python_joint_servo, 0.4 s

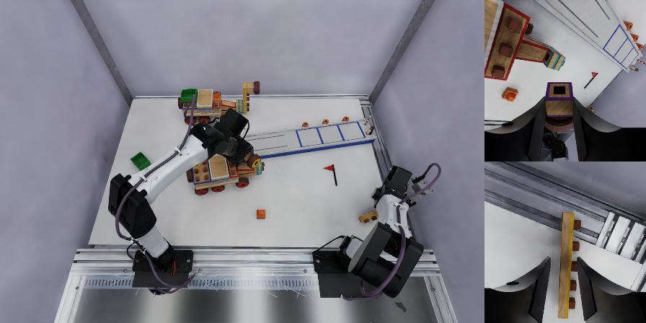R joints -33 63 29 -22 23 29, 180 -481 51, 22 -61 -76, -94 -35 1, 34. L joints -41 95 89 -54 -6 -86, 302 18 202, 44 -25 -86, 62 -61 50, 31. Camera -173 15 960, 51 2 -86, 1 -100 -2
right.servo_j([-0.579, 1.104, 0.500, -0.381, 0.403, 0.514])
right.gripper.move(0.034)
left.servo_j([-0.721, 1.658, 1.553, -0.947, -0.106, -1.505])
left.gripper.move(0.031)

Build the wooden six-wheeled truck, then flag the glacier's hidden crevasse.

right.servo_j([-0.587, 1.107, 0.504, -0.397, 0.409, 0.517])
left.gripper.move(0.000)
